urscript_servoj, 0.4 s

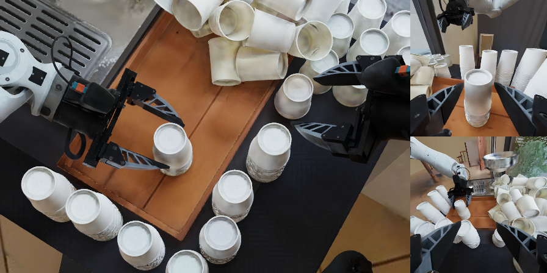R joints -29 -31 17 -98 57 24 42, 429 -60 188, 12 81 -57, 96 -25 -15, 70. L joints 30 -41 9 -61 -67 -34 -74, 369 127 84, -18 -94 -28, -98 18 2, 62. Camera 143 28 959, 27 5 -96, 19 -98 0
servoj([-0.5019, -0.5334, 0.2891, -1.7125, 0.9952, 0.4237, 0.7372]) # right
rq_move(31) # right
servoj([0.5206, -0.7084, 0.1573, -1.0569, -1.1634, -0.5971, -1.2977]) # left
rq_move(58) # left

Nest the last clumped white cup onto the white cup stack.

rq_move(28) # right
servoj([0.4770, -0.6454, 0.1481, -1.1026, -1.1687, -0.5630, -1.3232]) # left
rq_move(57) # left
